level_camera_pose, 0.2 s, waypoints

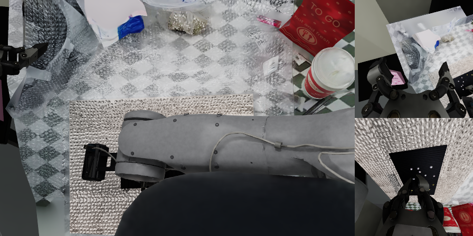R -51 978 103, 0 100 -3, 10 3 100, 6. L -288 789 319, 28 57 77, 94 2 -35, 121. Camera 1024, 0 98 20, 100 0 0
R487744276500600497510503600006 L428697330528557577594502465121

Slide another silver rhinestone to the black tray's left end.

R487744276500600498510502599005
